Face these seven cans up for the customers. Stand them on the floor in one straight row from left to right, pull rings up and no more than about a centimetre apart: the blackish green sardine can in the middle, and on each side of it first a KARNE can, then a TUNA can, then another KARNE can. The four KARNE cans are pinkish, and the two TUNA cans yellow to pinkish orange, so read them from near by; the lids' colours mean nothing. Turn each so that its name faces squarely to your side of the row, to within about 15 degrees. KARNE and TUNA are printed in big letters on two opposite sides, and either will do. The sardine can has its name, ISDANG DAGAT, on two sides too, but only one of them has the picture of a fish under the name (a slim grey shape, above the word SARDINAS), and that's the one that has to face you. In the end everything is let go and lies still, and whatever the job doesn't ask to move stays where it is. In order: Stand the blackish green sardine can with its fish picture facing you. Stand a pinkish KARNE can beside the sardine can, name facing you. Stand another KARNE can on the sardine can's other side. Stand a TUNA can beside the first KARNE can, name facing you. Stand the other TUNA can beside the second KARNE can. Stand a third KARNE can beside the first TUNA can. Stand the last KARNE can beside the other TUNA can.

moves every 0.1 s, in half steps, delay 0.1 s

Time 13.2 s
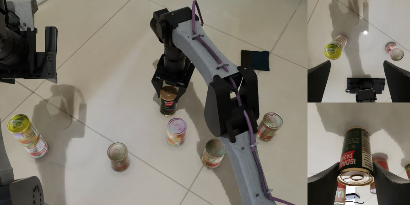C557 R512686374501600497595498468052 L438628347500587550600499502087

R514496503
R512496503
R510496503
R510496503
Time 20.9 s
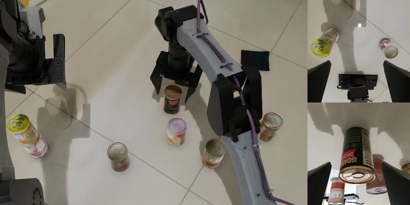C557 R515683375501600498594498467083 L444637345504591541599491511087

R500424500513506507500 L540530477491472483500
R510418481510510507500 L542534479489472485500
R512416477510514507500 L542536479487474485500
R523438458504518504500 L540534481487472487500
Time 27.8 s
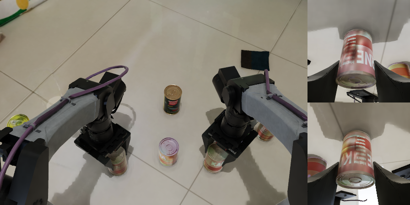C557 R543687329501600494573496431053 L477688325497600494558506581053

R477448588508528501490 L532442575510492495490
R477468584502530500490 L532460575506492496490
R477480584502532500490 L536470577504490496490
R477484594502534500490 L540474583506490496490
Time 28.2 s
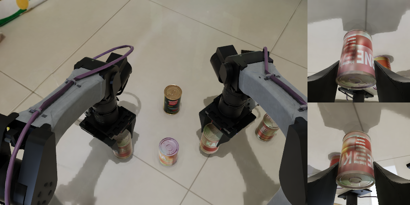C557 R540681341500600497563498422053 L481683336498600496555504583053

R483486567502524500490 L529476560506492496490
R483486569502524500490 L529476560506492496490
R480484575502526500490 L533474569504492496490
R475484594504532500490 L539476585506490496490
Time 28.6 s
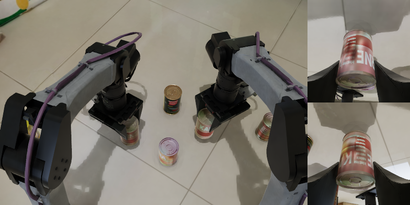C557 R537680352500600496552497415053 L486682345497600496552505585053

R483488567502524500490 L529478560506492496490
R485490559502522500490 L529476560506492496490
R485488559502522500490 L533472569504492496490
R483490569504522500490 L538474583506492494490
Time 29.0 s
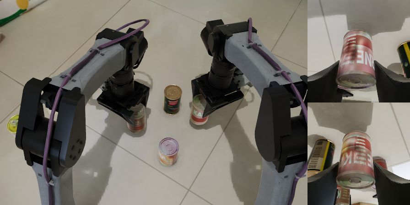C557 R534680363500600497541497409053 L490681355497600496548505587053

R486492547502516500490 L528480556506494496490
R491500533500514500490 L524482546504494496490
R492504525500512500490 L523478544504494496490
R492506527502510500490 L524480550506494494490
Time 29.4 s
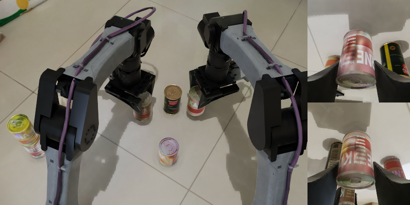C557 R533680369500600497533497406053 L494681364497600496546505589053

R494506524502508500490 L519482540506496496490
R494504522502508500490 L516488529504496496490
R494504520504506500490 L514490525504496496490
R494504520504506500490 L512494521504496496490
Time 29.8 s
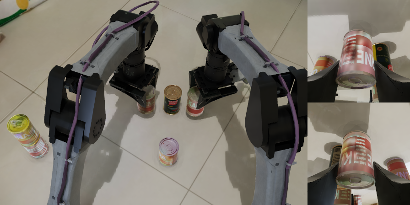C557 R533683370500600495529495404053 L497682370497600497544504590053

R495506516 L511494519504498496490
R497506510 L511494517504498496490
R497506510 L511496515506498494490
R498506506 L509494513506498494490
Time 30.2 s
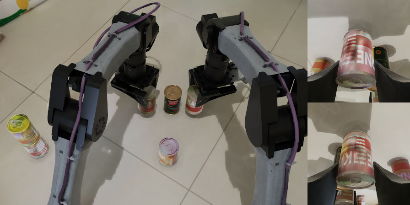C557 R532683371500600497527497404053 L497684371497600496542505590053

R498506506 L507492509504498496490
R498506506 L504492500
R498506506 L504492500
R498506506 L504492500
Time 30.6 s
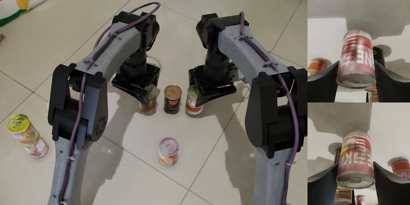C557 R532683371500600497527497404053 L498684372498600498542503591053

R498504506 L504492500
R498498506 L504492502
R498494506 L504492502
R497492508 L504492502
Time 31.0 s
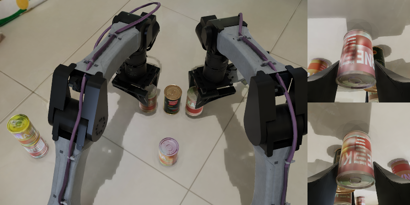C557 R532684371500600495527496404053 L498684372498600498541503591053

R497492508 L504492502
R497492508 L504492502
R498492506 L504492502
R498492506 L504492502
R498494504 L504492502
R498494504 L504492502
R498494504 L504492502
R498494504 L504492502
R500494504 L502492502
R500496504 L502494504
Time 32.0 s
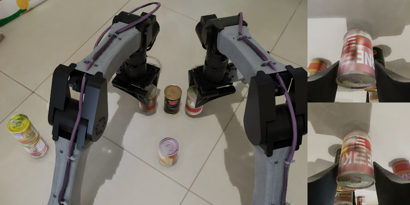C557 R532684372500600496527496404053 L498684372498600498541503591053

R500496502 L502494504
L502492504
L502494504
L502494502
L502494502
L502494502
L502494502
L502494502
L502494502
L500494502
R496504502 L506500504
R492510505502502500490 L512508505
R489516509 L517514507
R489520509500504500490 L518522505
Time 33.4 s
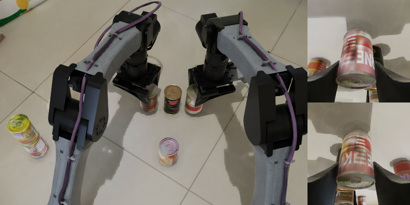C557 R532684373500600498526498403053 L499684372498600499542502591053

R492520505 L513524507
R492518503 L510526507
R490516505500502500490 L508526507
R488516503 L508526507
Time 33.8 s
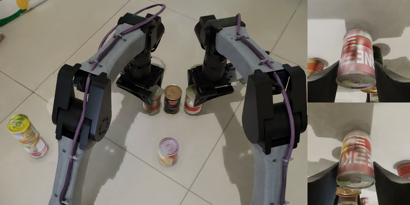C557 R532686374500600497524497403053 L501686373498600499542502591053

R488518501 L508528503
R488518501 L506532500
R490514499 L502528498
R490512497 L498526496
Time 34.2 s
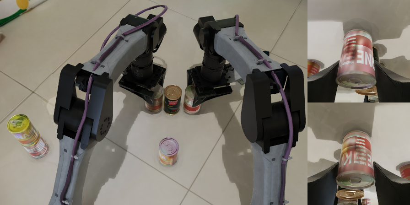C557 R531688375500600497523498403053 L502687374499600500542500591053

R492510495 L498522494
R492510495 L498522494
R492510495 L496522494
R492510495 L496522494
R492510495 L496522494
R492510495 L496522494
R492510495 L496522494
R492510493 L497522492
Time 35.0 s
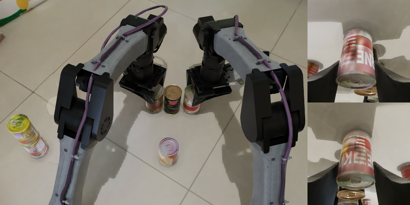C557 R531688375500600498524498403053 L502687374499600501542500591053

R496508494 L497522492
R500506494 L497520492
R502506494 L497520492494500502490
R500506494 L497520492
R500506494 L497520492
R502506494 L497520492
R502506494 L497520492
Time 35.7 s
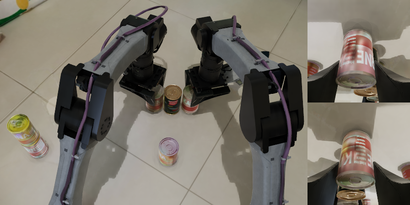C557 R530688375499600498524498403053 L502688374499600501542500591053

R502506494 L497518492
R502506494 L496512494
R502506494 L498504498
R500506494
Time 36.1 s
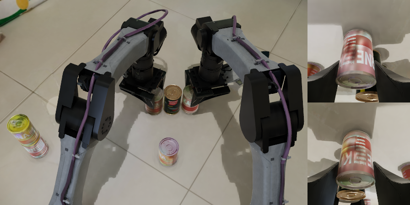C557 R530688375500600498524498403053 L502690373498600498542502591053

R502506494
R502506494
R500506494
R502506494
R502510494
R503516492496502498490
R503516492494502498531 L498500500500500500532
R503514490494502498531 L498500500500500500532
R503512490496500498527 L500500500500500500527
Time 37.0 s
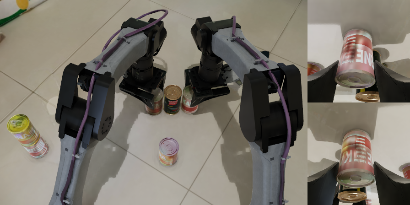C557 R530689376499600498523498403069 L502690373498600498542502591070

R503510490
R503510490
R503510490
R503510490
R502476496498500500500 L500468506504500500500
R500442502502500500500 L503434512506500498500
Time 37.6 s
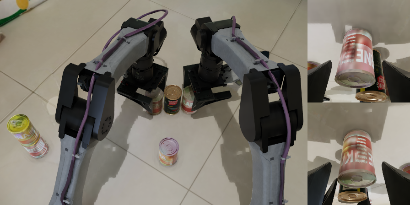C557 R530689376500600498523498403083 L502690373499600498542503591084

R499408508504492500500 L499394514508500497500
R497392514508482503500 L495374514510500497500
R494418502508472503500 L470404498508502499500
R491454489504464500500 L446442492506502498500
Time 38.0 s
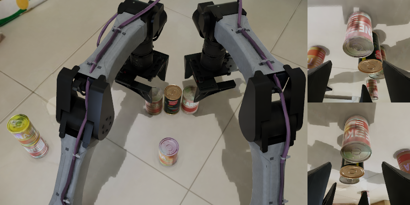C557 R530675376499600499526499404083 L502674373499600499542501591084

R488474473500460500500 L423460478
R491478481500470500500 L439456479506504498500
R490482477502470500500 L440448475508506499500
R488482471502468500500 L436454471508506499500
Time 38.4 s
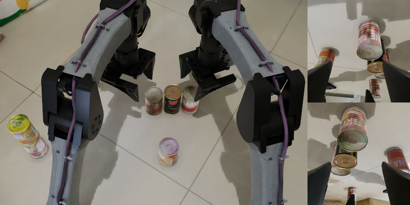C557 R528672373500600498541498409083 L492671370499600497540504591084

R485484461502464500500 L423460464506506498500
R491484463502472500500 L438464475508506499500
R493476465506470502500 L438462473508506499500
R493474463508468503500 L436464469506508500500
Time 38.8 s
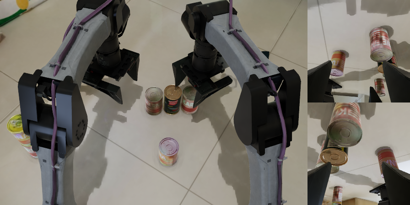C557 R525674368501600495554495416083 L482667366499600497541503591084

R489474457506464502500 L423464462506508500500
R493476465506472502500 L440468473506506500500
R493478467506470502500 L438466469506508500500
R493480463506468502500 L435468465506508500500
